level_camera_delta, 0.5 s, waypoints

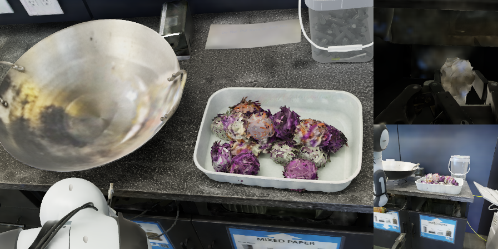R -414 997 643, 20 28 94, -98 2 20, 47. Camera 873, -17 78 61, 98 21 0

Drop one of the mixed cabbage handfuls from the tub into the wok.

R479514500497498504541
